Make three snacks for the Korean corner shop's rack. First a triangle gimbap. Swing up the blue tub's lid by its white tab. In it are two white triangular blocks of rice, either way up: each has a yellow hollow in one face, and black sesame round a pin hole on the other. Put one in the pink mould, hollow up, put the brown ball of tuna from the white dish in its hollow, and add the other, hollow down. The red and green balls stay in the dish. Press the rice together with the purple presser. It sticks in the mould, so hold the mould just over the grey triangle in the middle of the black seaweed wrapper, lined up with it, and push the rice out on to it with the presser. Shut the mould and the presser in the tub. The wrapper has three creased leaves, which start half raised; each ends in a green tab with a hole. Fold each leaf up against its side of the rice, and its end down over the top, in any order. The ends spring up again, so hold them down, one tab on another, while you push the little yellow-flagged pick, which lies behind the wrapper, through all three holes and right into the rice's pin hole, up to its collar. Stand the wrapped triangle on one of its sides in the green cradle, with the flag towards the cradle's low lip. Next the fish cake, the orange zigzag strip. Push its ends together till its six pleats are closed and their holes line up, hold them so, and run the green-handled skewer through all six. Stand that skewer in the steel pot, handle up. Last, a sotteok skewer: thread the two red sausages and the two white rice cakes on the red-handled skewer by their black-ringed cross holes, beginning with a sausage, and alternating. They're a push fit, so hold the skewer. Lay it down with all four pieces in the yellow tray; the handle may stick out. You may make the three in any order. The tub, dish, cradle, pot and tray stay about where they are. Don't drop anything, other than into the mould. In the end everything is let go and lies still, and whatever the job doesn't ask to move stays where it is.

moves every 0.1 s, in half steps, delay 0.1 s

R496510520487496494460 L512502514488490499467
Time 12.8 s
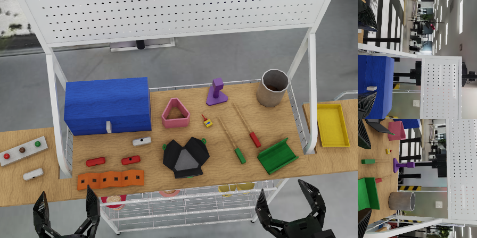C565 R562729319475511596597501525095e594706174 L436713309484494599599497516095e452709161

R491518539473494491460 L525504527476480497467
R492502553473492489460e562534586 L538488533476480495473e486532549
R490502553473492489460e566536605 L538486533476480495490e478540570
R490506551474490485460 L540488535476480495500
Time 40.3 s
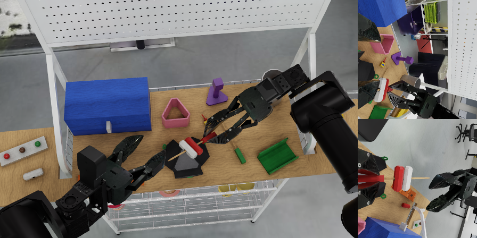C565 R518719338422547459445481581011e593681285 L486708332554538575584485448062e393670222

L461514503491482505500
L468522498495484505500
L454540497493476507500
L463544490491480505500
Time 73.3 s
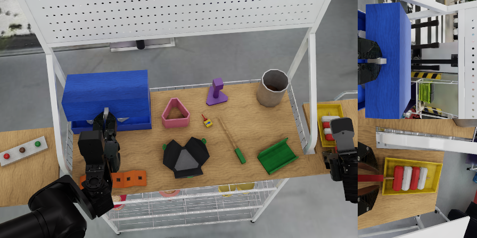C565 R612747341527579555594466503027e644672246 L454723360493534594600500508009e402663247

L493450543
L492460549
L491462559
L492468551
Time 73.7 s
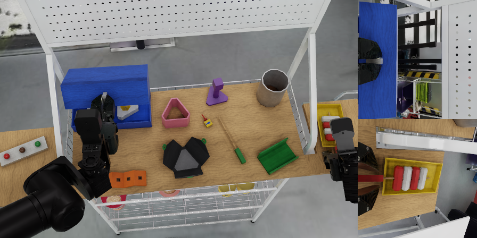C565 R612747341527579555594466503027e644673246 L453715369493534594600500507009e403661250

L492478551
L491486555
L490490549
L492502529
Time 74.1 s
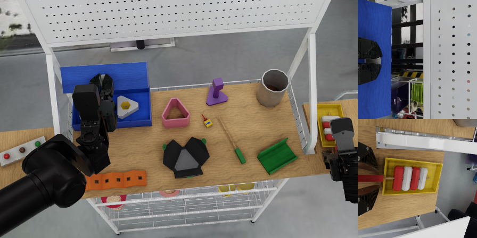C565 R612747341527579555594466503027e644673246 L452709380493532595600499507009e407659255

L491510521e511510509
L491514521e511512509
L492518519
L492522515
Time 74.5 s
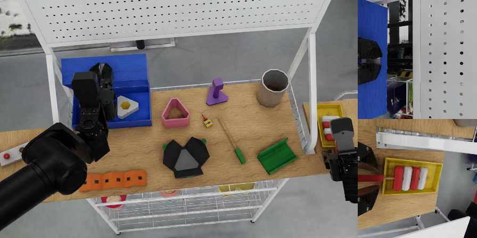C565 R612747341527579555594466503027e644673246 L452707386493531595600499507009e409660257

L493524509
L493526507494498501500
L493528507494498501500
L493528507494500501500
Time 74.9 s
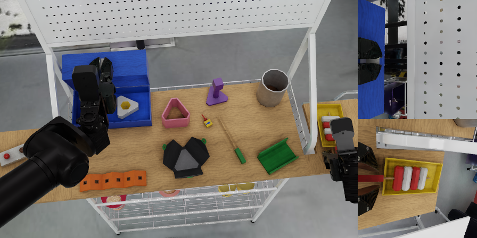C565 R612747341527579555594466503027e644673246 L452706390493530595600499508009e411660259

L494530501494500501500
L495530495494498501517
L495530491494498501517
L497520494496500502514
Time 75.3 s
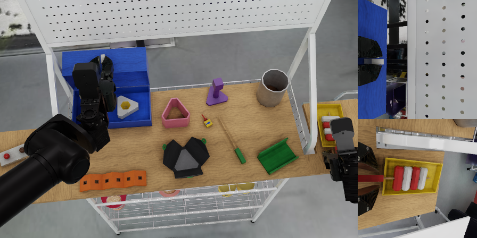C565 R612747341527579555594466503027e644673246 L451709391493532594600499508016e413660260

L498500500500500500505
hold
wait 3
R487474488498498502500 L499496472498500500500
R474450479498496504500 L501494442
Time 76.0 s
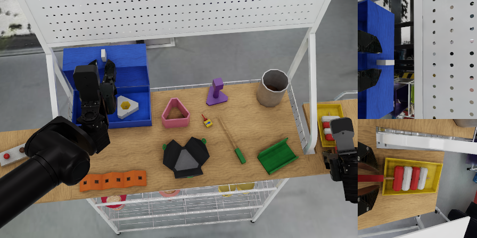C565 R611747340526580554594467503027e644672246 L451710390492533594600500508025e412661259

R472430485502494502500 L507494426498504500500
R483456492 L511498455
R466480502498490504473 L505514460496504500540
R441492505491484507473 L498530447494506501540
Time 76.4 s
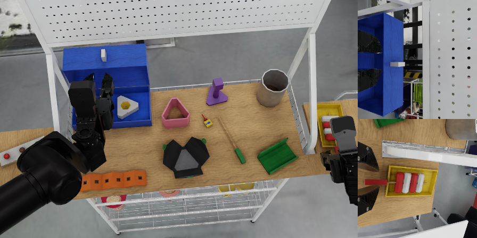C565 R605738337521581554595469509019e644669247 L451709378494535594600500507034e405659252

R428492510491482511481 L491542437492506501540
R457492509495490505500 L499532458494504499540
R457494509495490505500 L501530458494504499530e483516470
R439498507491484509500 L498534445494506501519e479516459
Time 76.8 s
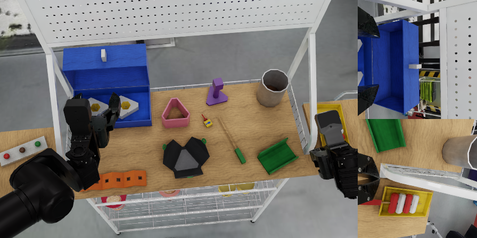C565 R594737338512585551595475519000e641673252 L449715369496538592600500504082e401660246

R426496509491482511500 L494546435490506501507
R457494509493488507500 L501528458494504499500
R455494507493488507500 L501530458494504499500
R441494509493484509500e468518534 L498536445494506499500
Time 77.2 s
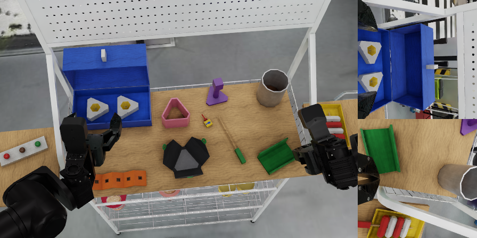C565 R582737339502589546594483530000e636676258 L448721359499542591600501501094e397662239

R425496507491480511500e461516540 L494546435492506501500
R457496509495490507500 L497530457494504499500
R457494507495488505500 L499528458494504499500
R441498503493482507500 L496534447494506499500
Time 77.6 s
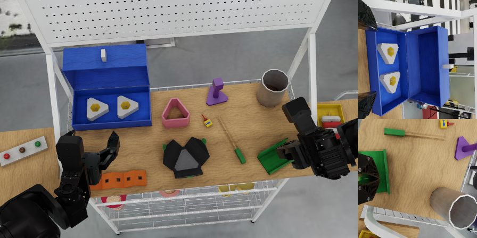C565 R570737340491591541591490541000e630678264 L446728349501546589600501498094e394662232

R427496505495480509500 L494546435492506501500
R457498505497488506500e485486522 L497530455494504499500
R454498500497488506500e489482521 L501528456494504499500
R445498502497484506500 L496534447494504499500
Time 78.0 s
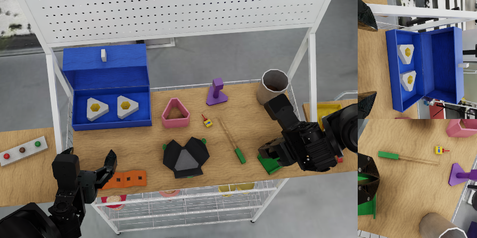C565 R558737340481592536585497552000e624678270 L445734339504549587600501495094e392662226

R428498497495478507500 L494546435490506499500
R456498499497486506500 L497530455494504499500
R456498499499488506500e492484515 L497528457494504501500
R442500495501482506500e488480519 L496534445494506501500
